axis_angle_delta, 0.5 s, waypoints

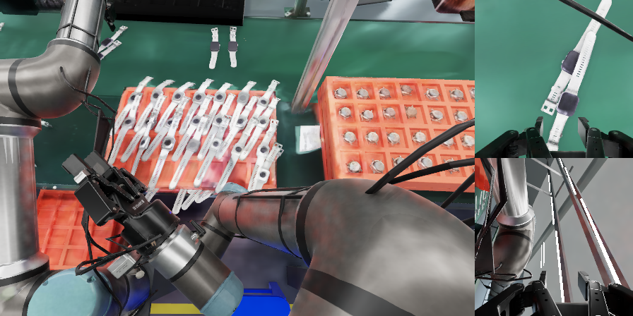R 210 229 372, 62 68 39, -48 -6 87, 48. L 873 500 68, 1 1 -100, 17 99 1, 52. Camera 75 -5 710, 39 1 -92, 1 -100 -1

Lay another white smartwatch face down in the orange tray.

right position: 0.0 0.0 0.0; gripper: 4.8
left position: -0.4 1.7 -0.1; rotation: -0.38 0.21 -0.90 0.6; gripper: 5.2
